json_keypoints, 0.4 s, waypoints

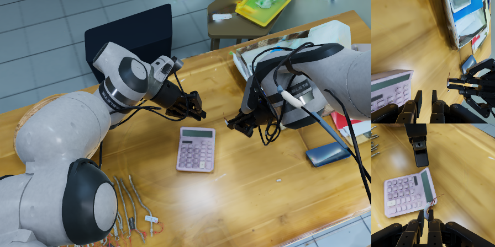R 513 -237 121, 33 51 -79, 80 -59 -5, 12. L 567 -150 140, -36 -65 -67, -29 -60 74, 19. Camera 62 85 1039, 47 -18 -86, -35 -94 0
{"right": {"points": [473.0, -298.2, 215.3, 500.5, -227.3, 121.2, 525.8, -245.9, 119.8]}, "left": {"points": [610.2, -72.3, 220.1, 560.9, -162.1, 154.5, 572.3, -138.4, 125.3]}}

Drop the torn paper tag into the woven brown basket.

{"right": {"points": [492.4, -298.5, 209.8, 519.8, -225.3, 118.2, 537.5, -234.8, 118.2]}, "left": {"points": [593.5, -109.3, 213.9, 544.6, -202.0, 152.0, 556.4, -179.4, 121.6]}}
